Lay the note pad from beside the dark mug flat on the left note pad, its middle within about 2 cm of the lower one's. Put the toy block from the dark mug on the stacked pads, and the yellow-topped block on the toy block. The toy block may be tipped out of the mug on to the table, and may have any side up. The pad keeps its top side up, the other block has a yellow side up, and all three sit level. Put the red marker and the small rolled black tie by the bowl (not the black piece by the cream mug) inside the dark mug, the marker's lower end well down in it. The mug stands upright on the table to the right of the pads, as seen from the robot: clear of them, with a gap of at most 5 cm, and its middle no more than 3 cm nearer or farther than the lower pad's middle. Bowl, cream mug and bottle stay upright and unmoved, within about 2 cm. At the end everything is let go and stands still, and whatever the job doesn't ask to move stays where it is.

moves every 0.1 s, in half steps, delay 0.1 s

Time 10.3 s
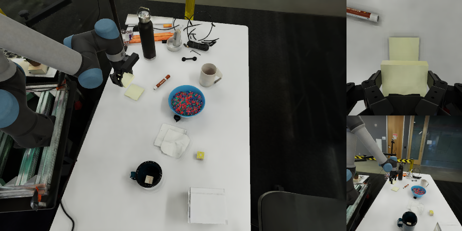C563 R441697400503600499453500412073

hold
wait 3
R513512494
R525526489
R545552479500502500490
R560572472
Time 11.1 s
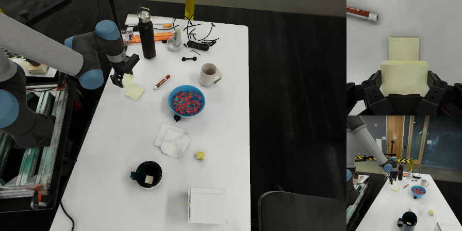C563 R441699399503600498453500412073

R560582472
R555588474
R540576482
R527562488
R517542493
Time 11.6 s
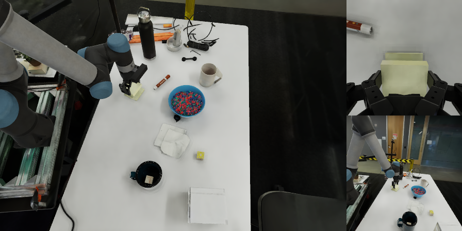C563 R449710396503600498453500412073

R510526497
R507514498500502500514
R506508500500502500512
R506504500500502500512
R506502500500502500512
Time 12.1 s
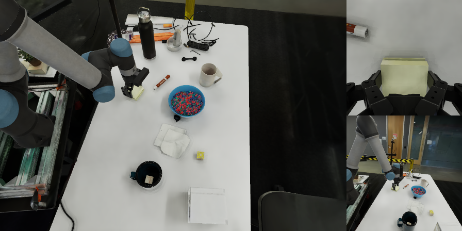C563 R450715395503600498453500412073

R504500499500502500512
hold
hold
hold
hold
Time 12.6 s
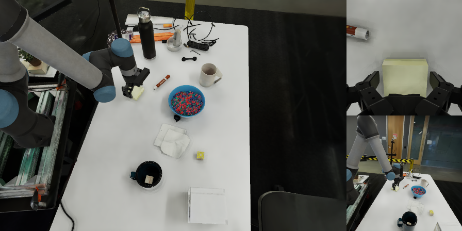C563 R450715395503600498452500412085

hold
R498476499
R500452500
R503428467498494493500
R507410437494488487500
R509412387491480478462
R512420348489476471462
